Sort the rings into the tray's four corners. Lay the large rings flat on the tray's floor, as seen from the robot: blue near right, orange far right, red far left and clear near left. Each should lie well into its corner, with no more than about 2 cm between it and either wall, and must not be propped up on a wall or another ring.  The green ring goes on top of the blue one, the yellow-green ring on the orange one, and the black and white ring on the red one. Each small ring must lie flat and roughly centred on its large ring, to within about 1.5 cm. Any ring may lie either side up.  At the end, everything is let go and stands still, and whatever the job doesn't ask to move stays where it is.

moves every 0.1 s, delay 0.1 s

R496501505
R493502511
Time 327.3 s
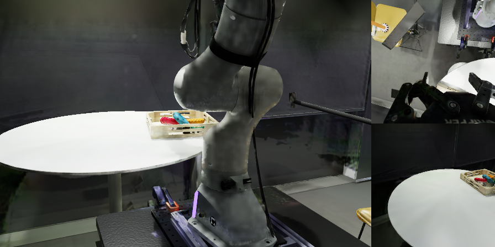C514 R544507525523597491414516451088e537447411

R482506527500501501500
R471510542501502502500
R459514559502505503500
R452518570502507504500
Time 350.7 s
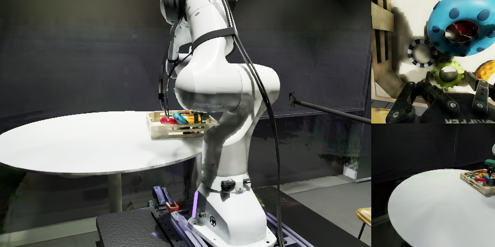C514 R518590598501600500465501594078e511470491

R500499501500499501460
R499493500500499501460
R495482503500498501460
R491470506500496501460
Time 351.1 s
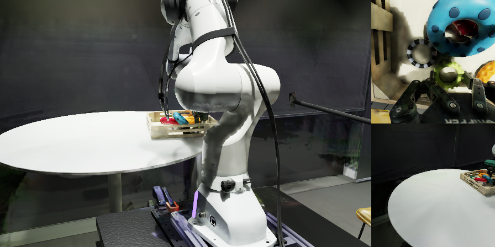C514 R518591598500600500466500594065e511471491

R486461517500486500460
R483457524499476500490
R485464531498466499490
R490475536497460498490
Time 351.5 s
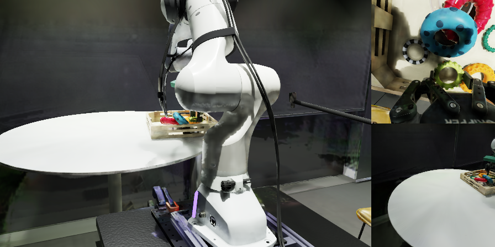C514 R513582603498600502452497588065e512471491

R496490541497459497490
R500504545498460496490
R502515542498469496490
R503521537498477496490
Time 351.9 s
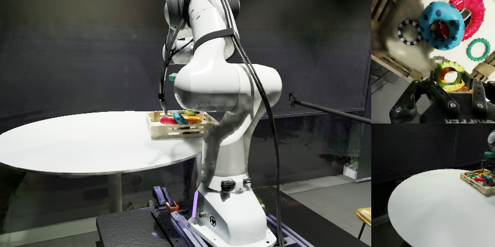C514 R509578614496600502422496562065e514477496

R504521528497486496490
R505517520498492495490
R505510513498495496490
R505505507498497496490
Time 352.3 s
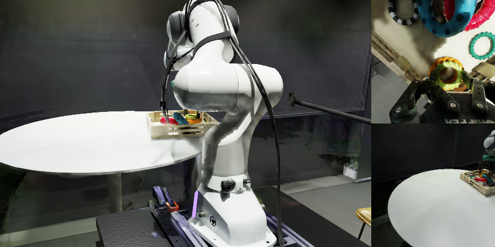C514 R509584621496600501414496551065e515487503

R505502503498498496490
R505501501497498496490
R504501500497498496490
R504501500497498496490
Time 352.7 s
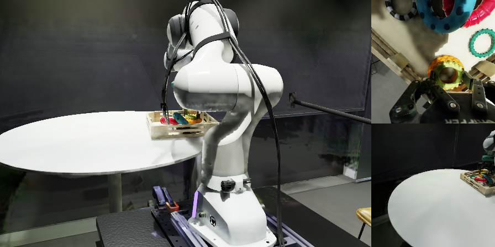C514 R510585623497600502414496550065e515489504

R504501500498498496490
R504501499498498496490
R504501499498499497490
R503501499
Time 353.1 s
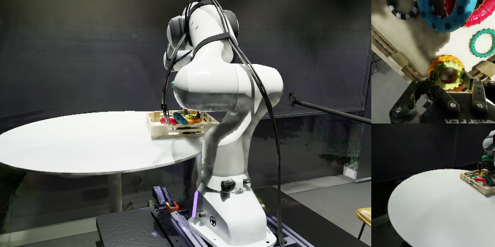C514 R510585623499600501413498549065e515490505

R502501500
R502501500
hold
hold
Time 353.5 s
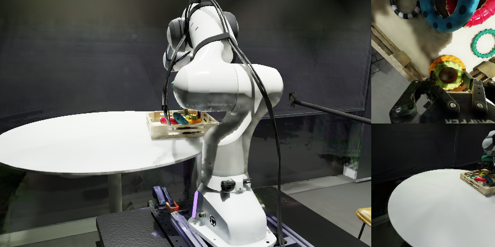C514 R510585623500600499413500548065e515491505

hold
hold
R500495499500501500514
R501489498500501500510
R501474491500500500510
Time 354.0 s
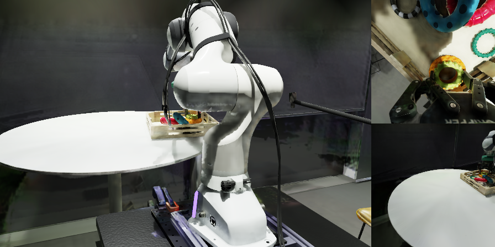C514 R511585623500600499413500549068e515491505

R500460483
R499453471500491500500
R498452458500482501500
R497461447499470501500
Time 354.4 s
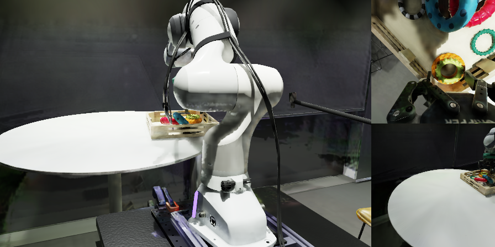C514 R512579622501600500411501546075e515487503

R495471442499461501500
R495481441500456502500
R495488443501454502500
R496495443502453503500
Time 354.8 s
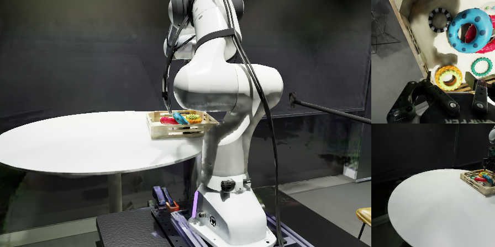C514 R512572610502600498401502512075e517474495

R497498444502452503500
R498503443502453503500
R499506442502454502500
R499512444503460502500
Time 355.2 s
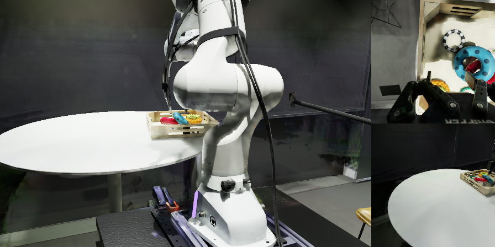C514 R512574598501600497406500466075e519465487

R498516446503466502500
R498514455503477502500
R498511463503485502500
R498502475504491502500
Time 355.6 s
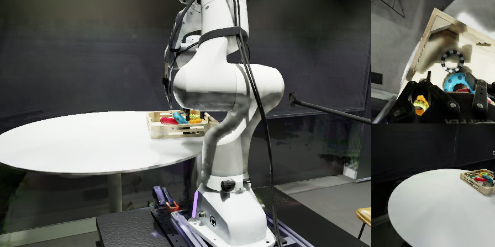C514 R512581587501600496419499441075e521461482

R498495483504494501500
R498491488504496501500
R498489490504496501500
R498490491504497502500
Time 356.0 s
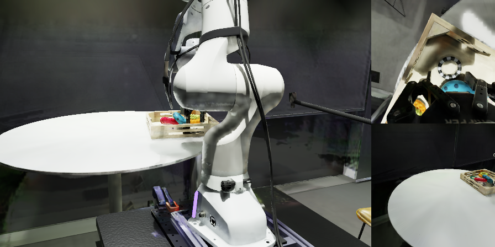C514 R512584583502600497422499437075e522459480

R498491491503497502500
R498493490502498501500
R498496491
R499500493
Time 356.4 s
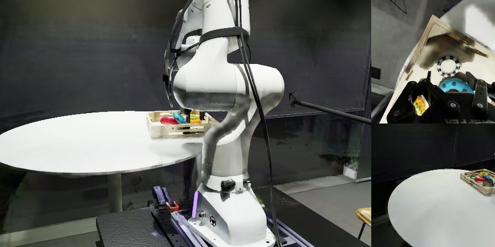C514 R512581582501600500424500435075e522458478

R499502496
R500503499
R500502501
R499501503
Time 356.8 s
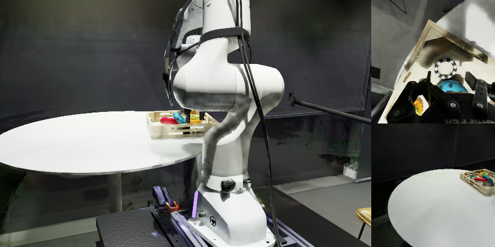C514 R512581580501600500424500435075e522457476

R499501503
R499501503
R499501503
R499501503
R499501503
R499501503
R499501503
R500505503
R500509502
R500519501
R500527501
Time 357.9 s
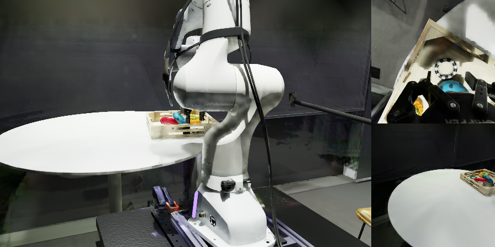C514 R512582580501600500424500435075e522457477

R500527501
R500523500
R500514500
R500506500
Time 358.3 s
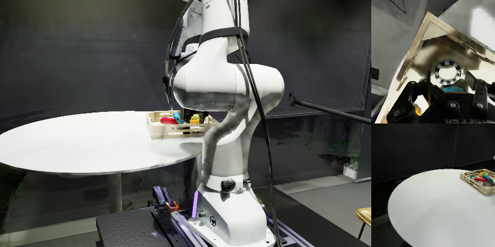C514 R512589581501600499424500435075e522459480

hold
hold
R500500500
hold
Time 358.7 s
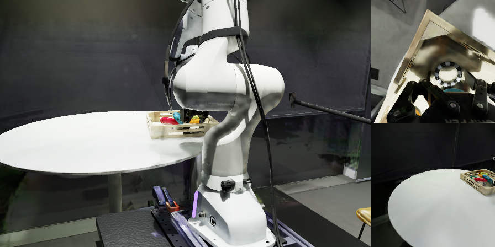C514 R512590581501600500424500435075e521460481

R501500499500500501460
R501501499500499501460
R504498498500499500460
R506495497500499500460
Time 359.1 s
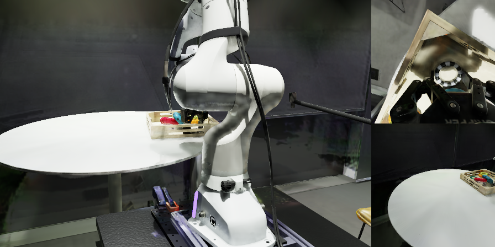C514 R512590581500600500424500435061e522460481

R508485492500500500460
R510474488500501500460
R502456482500507500460
R492443474499513500490
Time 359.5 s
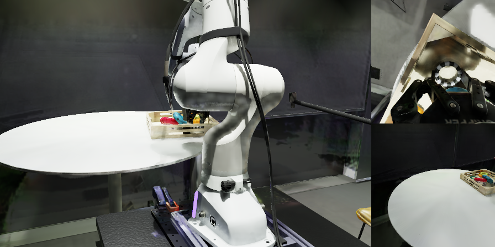C514 R514588582500600501423501436060e522459479

R475441469498521500490
R461444467498527500490
R452468467497529499490
R450491469497528499490
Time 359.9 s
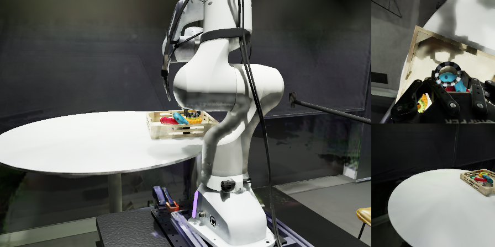C514 R507572578498600502413500452060e522453471

R460524474497521498490
R471548479497515498490
R485554487499509497490
R494553493499506497490
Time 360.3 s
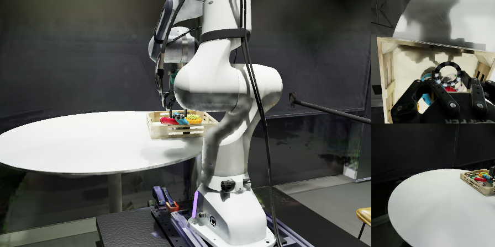C514 R493576572498600500405498469060e519453469

R499540496500504497490
R500527498500503498490
R500516499500502498490
R500510498
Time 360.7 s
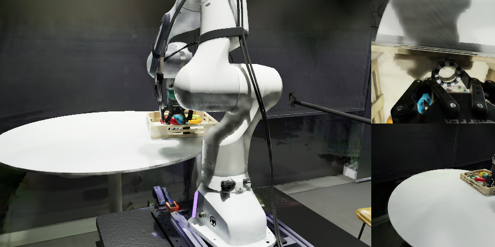C514 R492588571499600499404498471060e517456475

R500506498
R500503498
R500502498
R500502498
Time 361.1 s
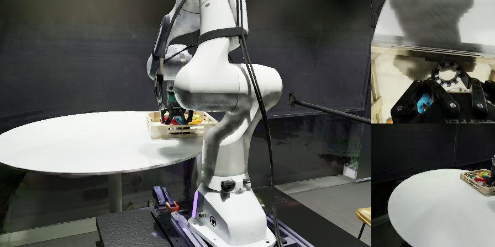C514 R492590571499600499404498471060e516457476

R500502498
R500502498
R500502498
R500502498
hold
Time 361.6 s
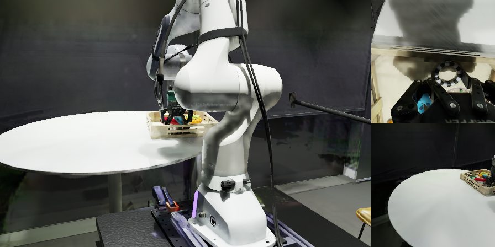C514 R492590571499600499404499473060e516457476

hold
hold
hold
hold
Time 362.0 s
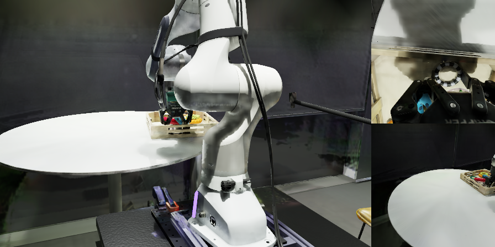C514 R492590571500600499404500473060e516457476

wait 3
R501493499500500500514
R501486499500500500509
R502465501500500500509
R502445502
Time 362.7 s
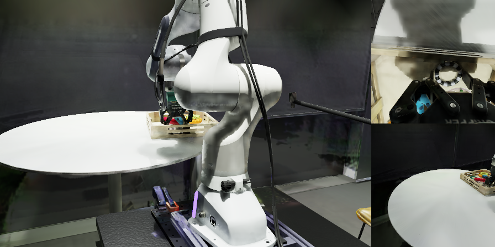C514 R492590571500600500404500473068e516457475

R504430507499500503500
R506422511498500507500
R508435518496499520477
R509451524493498533477
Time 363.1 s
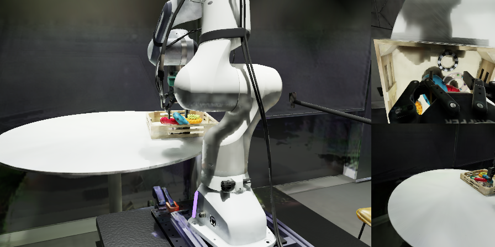C514 R494573574497600501403498475068e519453470

R511474529492497542479
R510489534493497547489
R503503538494496545500
R496510541496495542500
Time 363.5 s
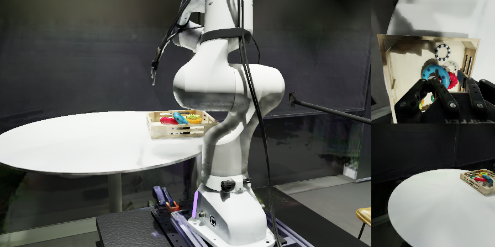C514 R499564579465594496409465478045e525453471

R489511538498495532500
R485507535500495524500
R484499527501496516500
R484490520502496512500
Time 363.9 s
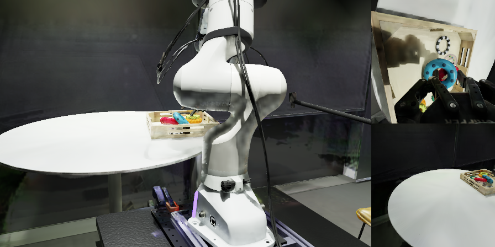C514 R502571587438578491425437480045e532463485

R486485515503497509500
R489483511503497508500
R491483509503497507500
R492485508502497507500
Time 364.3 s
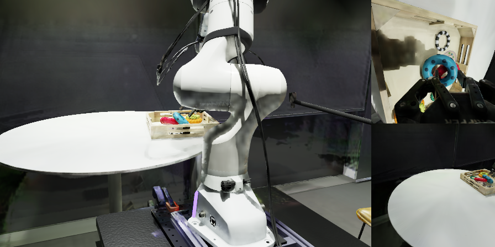C514 R500571589435576491427435479045e532466488

R494489507502498506500
R497494505501499504500
R498499503
hold
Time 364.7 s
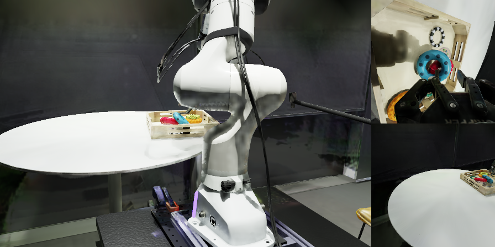C514 R499568591431572491431432477045e533467489

hold
hold
hold
hold
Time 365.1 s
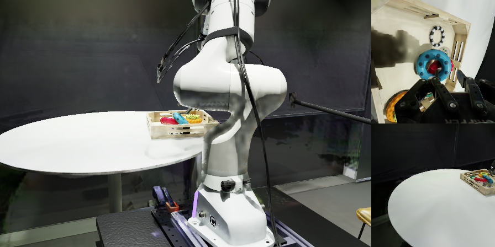C514 R498568591431572491431431477045e534468489

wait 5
R497502497501501500500
R494505496503501499500
R486513495505502499500
R479521494507503499500
R478522493506502498500
R481519492504501498500
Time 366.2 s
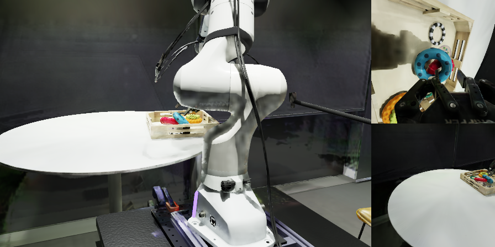C514 R494572592430571494432431476045e533467489

R489511493503501498500
R496506496503501498500
R500503497502501499500
R501502498502501499500
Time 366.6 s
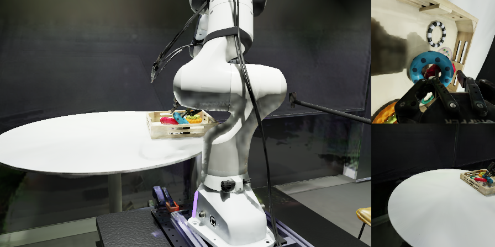C514 R490575591431572494431432475045e531467490

R501502498
R501503498502501499500
R501502497502501499460
R500501497501501499460
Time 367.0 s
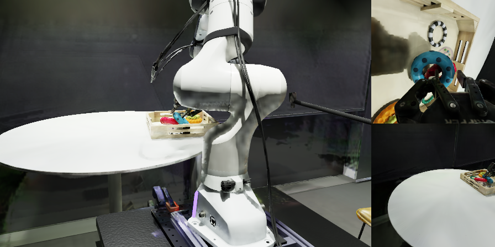C514 R491576591431572495431432475044e531467489

R501495497501501499460
R503491498501500499467
R509488495501501495471
R516487492500501490471
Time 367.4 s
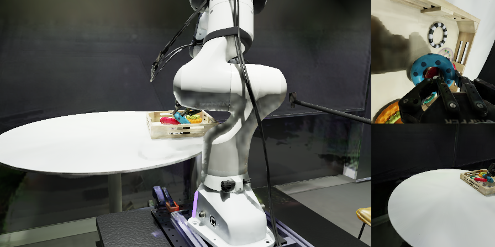C514 R491575590431573497430433474029e531466488

R524494486500502478471
R529499481499503467490
R528506478498505460490
R526510476499506457490
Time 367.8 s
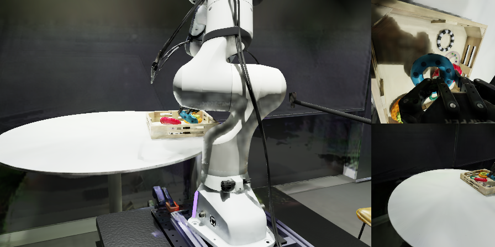C514 R498574587448585499418449474029e528461482

R525517477499506458490
R526522478500506461490
R524526483500506471490
R522528488500505480490
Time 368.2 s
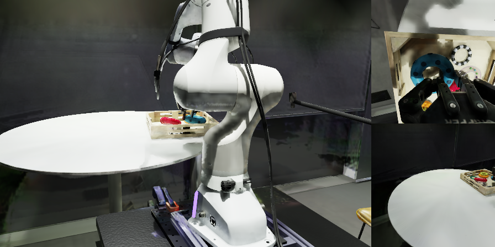C514 R504579580487599499403487478029e521456476

R519524494500504489490
R517520499500503493490
R513515504500503495490
R509512506500502495490
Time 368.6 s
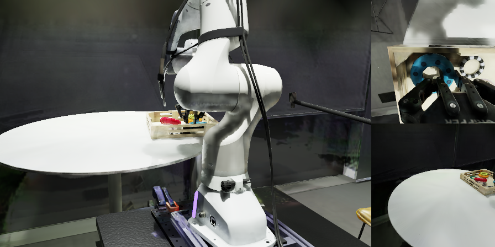C514 R507585576496600499402496480029e519456475

R506508507500502496490
R505506507500502496490
R505505507500502496490
R505505507500502496490
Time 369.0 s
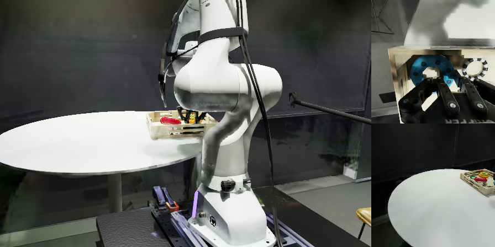C514 R508586576497600500402497480029e519457476

R505505507500502496490
R504505507500501497490
R502503507
R501501507
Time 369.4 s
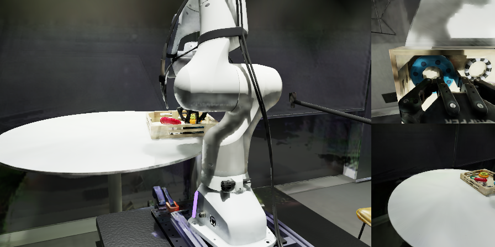C514 R509588576499600500402499481029e518457476

R500500505
R500499503
hold
hold
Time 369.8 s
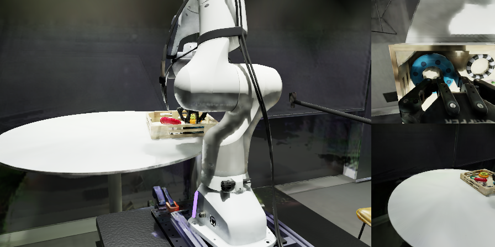C514 R509588578500600500402500481029e518458478

R500499498
R500500497
R500500497
R500500497
R500500497
R500500497
R500499498
hold
